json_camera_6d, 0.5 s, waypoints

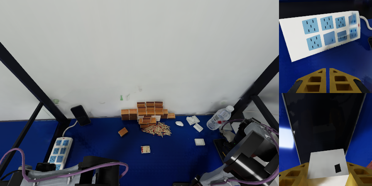R 492 327 698, 11 78 61, 98 -18 6, 38. L -396 341 587, -23 16 96, 14 -97 19, 0. Camera 794, 0 -64 -76
{"right": {"position": [0.492, 0.327, 0.698], "rotation": [-0.153, -0.598, 0.787, 0.982, -0.178, 0.056], "gripper": 0.038}, "left": {"position": [-0.396, 0.341, 0.587], "rotation": [-0.963, -0.181, -0.201, 0.142, -0.971, 0.195], "gripper": 0.000}}

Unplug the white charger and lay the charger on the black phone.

{"right": {"position": [0.491, 0.334, 0.701], "rotation": [-0.151, -0.578, 0.802, 0.985, -0.153, 0.075], "gripper": 0.000}, "left": {"position": [-0.395, 0.342, 0.587], "rotation": [-0.963, -0.182, -0.199, 0.143, -0.970, 0.195], "gripper": 0.000}}
